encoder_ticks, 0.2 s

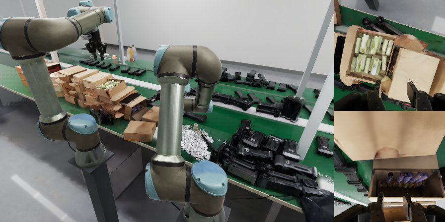R joints 114 -54 105 -178 -39 -45, 481 283 139, 2 86 -51, -100 3 0, 34. L joints 112 -92 85 -88 -91 8, 410 609 392, 8 1 -100, -26 97 -1, 44. Camera -440 -410 710, 75 45 -49, 51 -86 0
3345,1438,3238,19,1602,1532,34,3322,997,3019,1043,1008,2137,44

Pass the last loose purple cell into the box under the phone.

3325,1373,3256,87,1615,1508,44,3322,997,3019,1043,1008,2137,44
